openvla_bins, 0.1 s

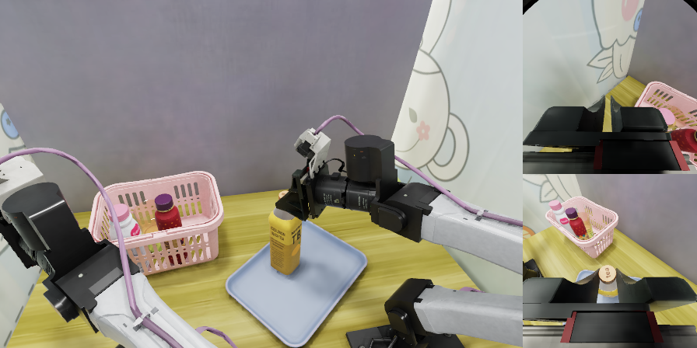R 47 51 648, -81 -9 58, 55 -48 69, 31. L -385 91 521, -80 -27 54, 59 -48 64, 10. Camera 635, 0 -80 -60

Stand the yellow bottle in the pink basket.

122 103 111 133 125 131 0 128 128 128 128 128 128 28
